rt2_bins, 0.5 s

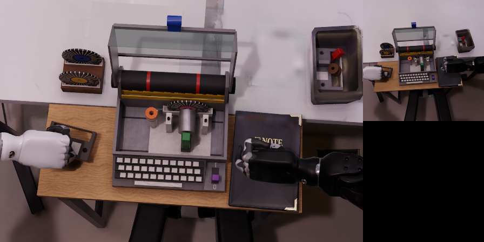R 432 -166 160, 56 30 -77, -35 93 10, 22, tips -28 93 160, -33 138 175, -34 100 113, -51 109 108, -69 116 101. L 469 226 62, 55 -15 -82, -33 -94 -6, 10, tips -11 115 150, -9 156 145, 8 124 97, 22 122 94, 44 125 93. Camera 157 -28 1267, 28 -1 -96, -2 -100 0

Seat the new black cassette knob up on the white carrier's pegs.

0 128 128 128 128 128 128 143 128 128 128 128 128 128 128 128 128 128 128 128 128 128 128 137 67 182 118 123 143 255 128 128 128 128 128 128 128 128 128 128 128 128 128 128 128
